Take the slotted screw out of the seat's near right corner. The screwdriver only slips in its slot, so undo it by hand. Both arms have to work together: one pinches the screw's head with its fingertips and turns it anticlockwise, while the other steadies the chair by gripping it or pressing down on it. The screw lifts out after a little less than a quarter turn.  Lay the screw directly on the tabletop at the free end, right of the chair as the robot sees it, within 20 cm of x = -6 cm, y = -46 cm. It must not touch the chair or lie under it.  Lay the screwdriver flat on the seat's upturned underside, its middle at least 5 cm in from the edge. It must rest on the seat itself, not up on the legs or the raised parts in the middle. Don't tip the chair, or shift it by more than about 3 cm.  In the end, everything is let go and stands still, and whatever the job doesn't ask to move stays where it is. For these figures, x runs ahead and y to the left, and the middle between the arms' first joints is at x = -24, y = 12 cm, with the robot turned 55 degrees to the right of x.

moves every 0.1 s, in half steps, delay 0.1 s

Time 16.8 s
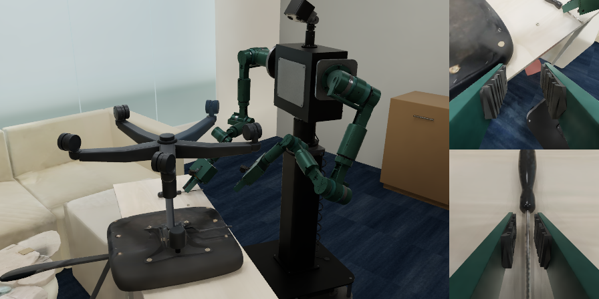C519 R454722731434570472460500592013e532663817 L514690669437575521531499595035e587653592

R500500500500500500492
R500500500500500500495
R500500500500500500495
R500500500500500500495
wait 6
R502482496500496500495
R502464490
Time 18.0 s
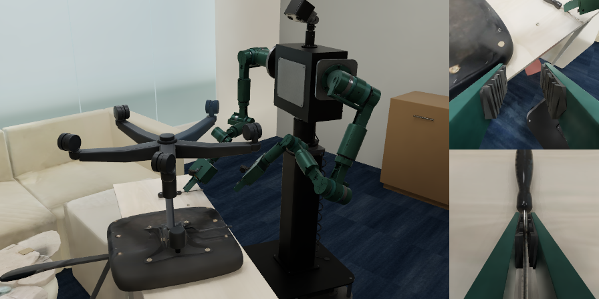C519 R454721732435570472460500592005e531663817 L514690669437575521531500595035e587653592

R505442481500490500495
R507422471500484500495
R516430435500470500495
R524446400500458500495
R527460388497454500495
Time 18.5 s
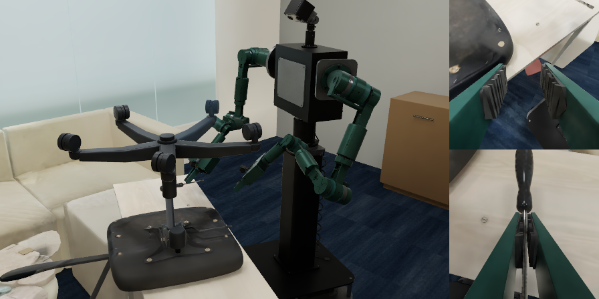C519 R458706720441571461444499583005e523662816 L514690669437575521531500595035e587653592

R527472385497450500495
R529480383500448500495
R527484382500450500495
R527484382498450501495
R527484382498450501495
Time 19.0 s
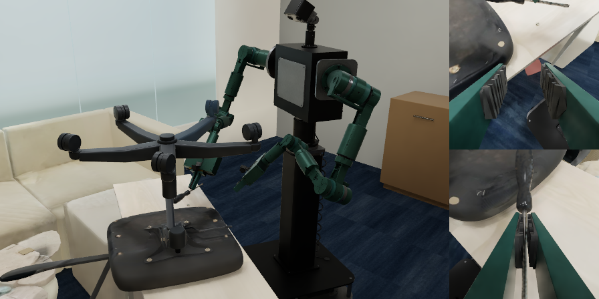C519 R466701689467571438411499546005e503653804 L514690669437575521531500595035e587653592

R529486381499450498495
R529486381499452498495
R525490392497458500495
R524500406499464498495
R518514436500478497495
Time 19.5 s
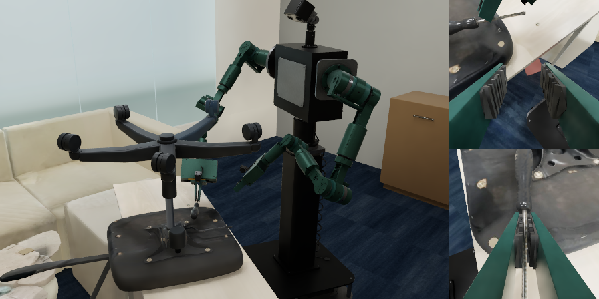C519 R474701657500572431400498498006e493635779 L514690669437575521531500595035e587653592

R513520459497488497495
R509522480499494498495
R506514492
R502508496
R500506497
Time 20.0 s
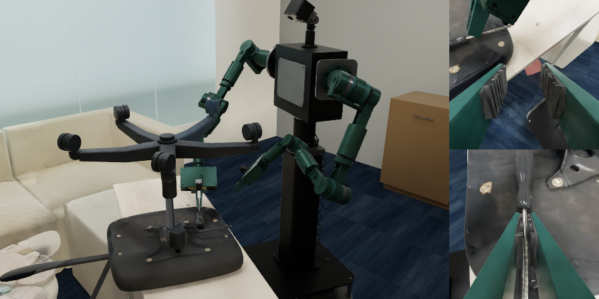C519 R476705652505571430400500493006e497627766 L514690669437575521531500595035e587653592

R500504500
hold
hold
hold
R500500500500500500540
R500500500500500500540
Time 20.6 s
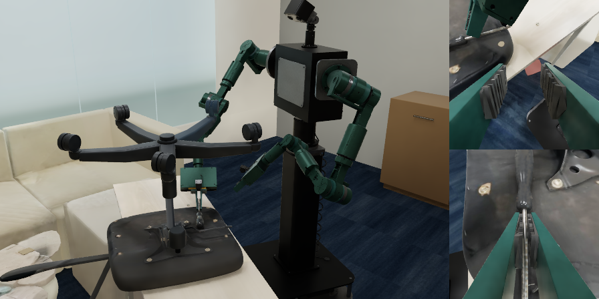C519 R476705651505571429400499493009e497626765 L514690669437575521531500595035e587653592

R500500500500500500537
R500500500500500500526
R500500500500500500515
hold
hold
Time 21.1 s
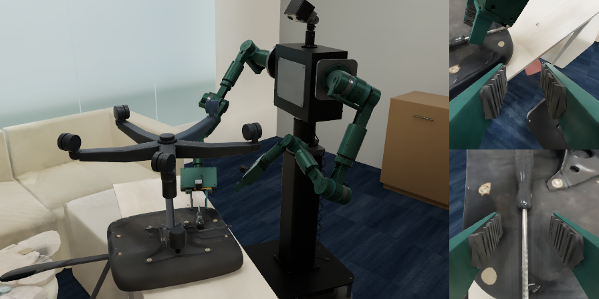C519 R476705651505571429400499493050e497626766 L514690669437575521531500595035e587653592

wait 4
R500490503
R499480506
R497470513
R498460517
R495450538
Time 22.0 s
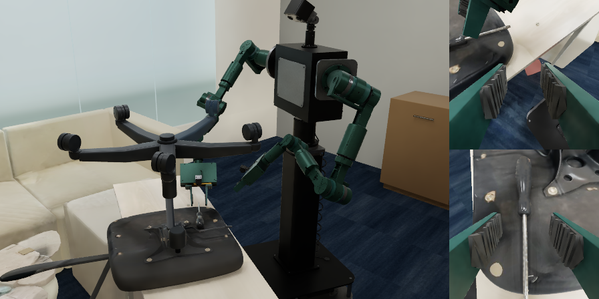C519 R476698653505570429400500494050e493630774 L514690669437575521531500595035e587653592

R496442555
R493458568
R490464570
R492476556
R493484539
